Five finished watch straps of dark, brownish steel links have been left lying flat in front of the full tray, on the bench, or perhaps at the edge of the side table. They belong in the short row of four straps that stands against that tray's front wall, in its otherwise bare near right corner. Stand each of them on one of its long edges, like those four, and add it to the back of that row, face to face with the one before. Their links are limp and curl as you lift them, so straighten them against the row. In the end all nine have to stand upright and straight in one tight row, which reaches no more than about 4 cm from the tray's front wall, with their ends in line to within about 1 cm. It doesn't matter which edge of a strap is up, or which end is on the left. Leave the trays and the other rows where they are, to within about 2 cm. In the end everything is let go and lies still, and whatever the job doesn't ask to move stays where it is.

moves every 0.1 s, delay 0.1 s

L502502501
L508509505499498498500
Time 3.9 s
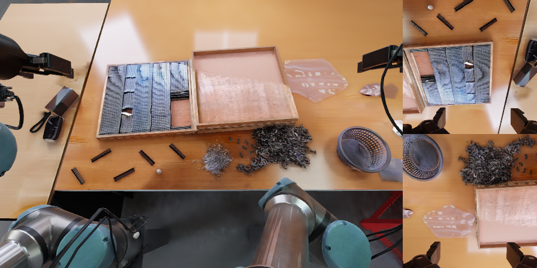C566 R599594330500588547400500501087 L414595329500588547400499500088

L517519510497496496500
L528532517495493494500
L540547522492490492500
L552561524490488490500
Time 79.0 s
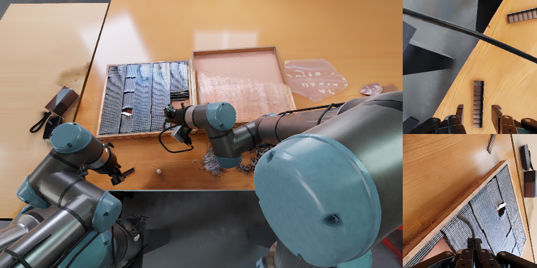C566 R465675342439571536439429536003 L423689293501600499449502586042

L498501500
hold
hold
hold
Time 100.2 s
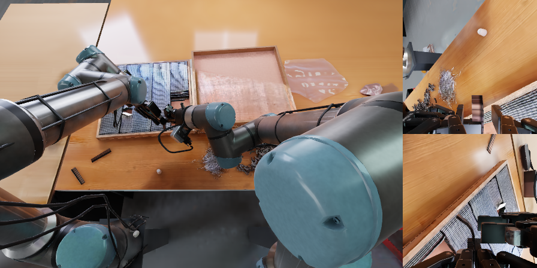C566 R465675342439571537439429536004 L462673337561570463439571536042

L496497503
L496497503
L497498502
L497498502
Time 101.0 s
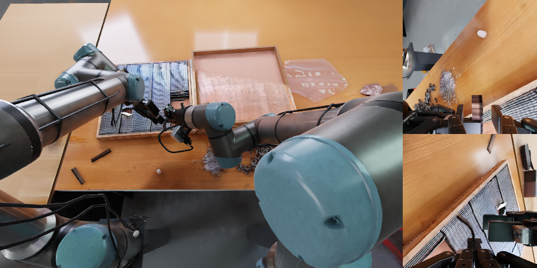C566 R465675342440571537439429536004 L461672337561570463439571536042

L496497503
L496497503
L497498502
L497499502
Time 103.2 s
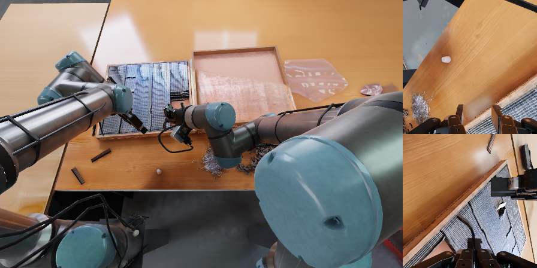C566 R465675342440571537439429536004 L440679330544585473436551558042

L403526463524516526500
L405521463521515526500
L405518461520514527500
L413514463517513526500
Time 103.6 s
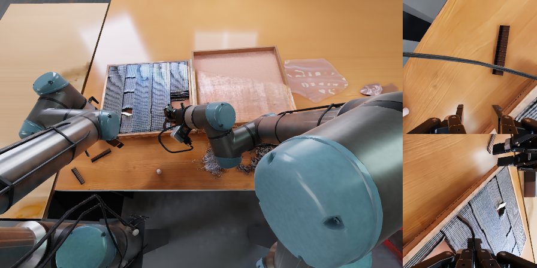C566 R465675342440571537439429536003 L416686321522597488438523575042

L431509470513510521500
L454505479508506515500
L473502487505504509500
L486501493503502505500
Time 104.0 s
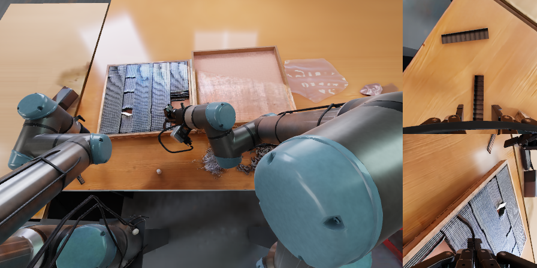C566 R465675342440571537439429536003 L398689314503600498442503582042

L493500497
L497500499
hold
hold
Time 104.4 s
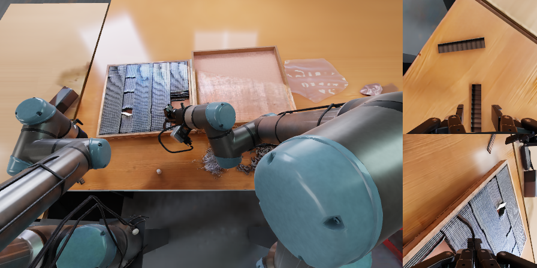C566 R465675342440571537439429536003 L396689313500600500443500582042

hold
hold
hold
hold
R503503502495506497497 L500504499499500499483
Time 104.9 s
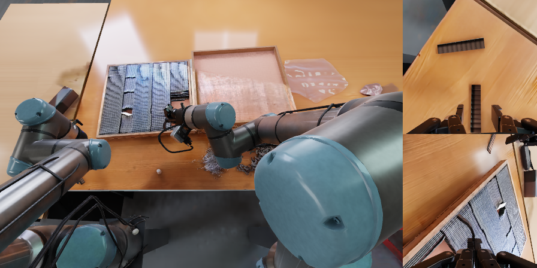C566 R465675342440571537439429536003 L395689313499600500443499582042

R506507504491512495497 L499507499499500499483
R509509507487517492497 L498510498499500499483
R510510508484521491497 L497512498
R511511509483522490497 L497514498500500500492
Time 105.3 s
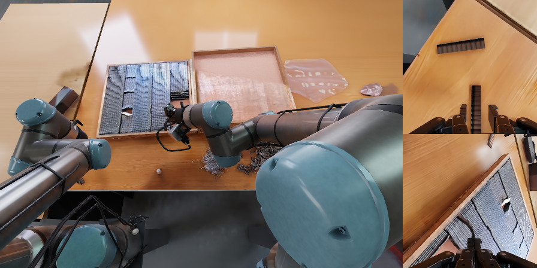C566 R467677343445575536440434546003 L395690312500600500443500582029

R511511509482523489497 L497514498
R512511509482524489497 L497515498
R512511509482524489497 L497515498
R512511509482524489497 L497513498
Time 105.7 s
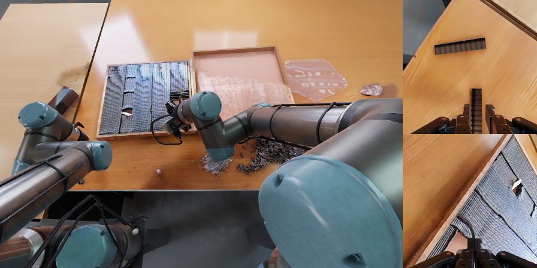C566 R469680345459585534445448565003 L395693312500600500443500582025

R512510508483523489497 L498511498
R509508506487518491497 L498508499
R508508506487517491497 L499506499
R508508505488516492497 L499505499
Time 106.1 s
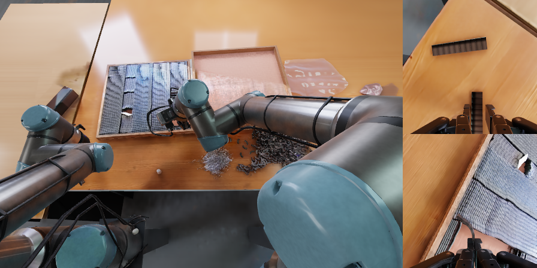C566 R472682347472592528455462581003 L394696312500600500443500582025

R507507505489515493497 L499504499
R507507505489515493497 L500503499
R506507505489514493497 L500503499
R506507505490514494497 L500502500
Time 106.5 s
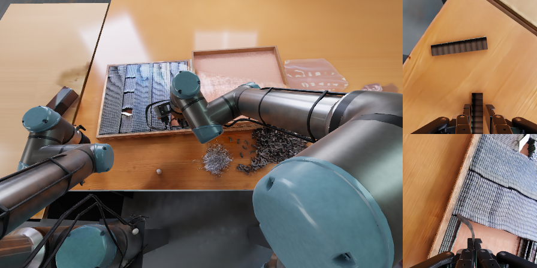C566 R474684349481596522464473589003 L394697312500600500443500582025

R505506504491512494497
R505506504492511495497
R505506503492510495497 L500501500
R504505503493509496497
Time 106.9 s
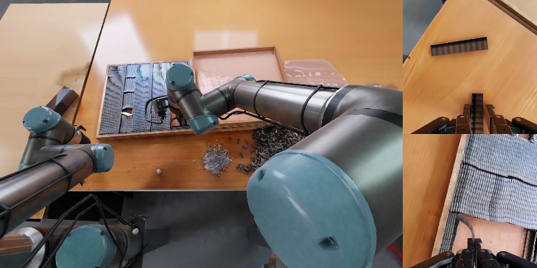C566 R475686350488598515473482595003 L394697312500600500443500582025

R504505503493509496497
R504504503494508496497
R504504503494507497497
R503503503496506497497
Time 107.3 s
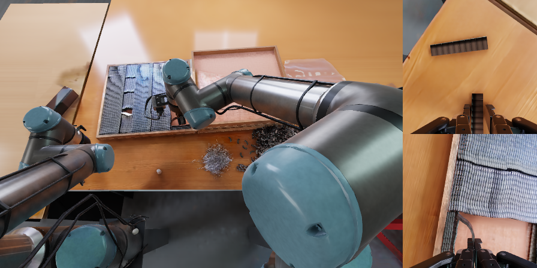C566 R476687350492599510479488597003 L394698312500600500443500582025

R503503503496505497497 L500500500
R503503503496505497497
R503503503496505498497
R503503503496506498497 L500501500
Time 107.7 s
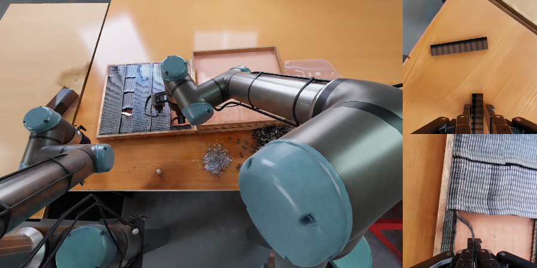C566 R477688351495600507484492598003 L394698312500600500443500582025

R503503503496506498497
R503503502496506498497
R503503502496506497497
R503503502496505497497
